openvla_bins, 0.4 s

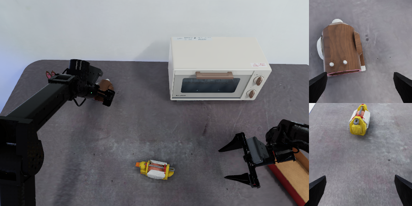R 227 195 694, -87 31 39, 0 -79 62, 87. L -214 -36 864, 23 7 97, 91 35 -24, 87. Camera 739, 1 -62 -79

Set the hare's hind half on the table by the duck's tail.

128 128 128 128 128 128 254 124 121 139 130 124 117 254
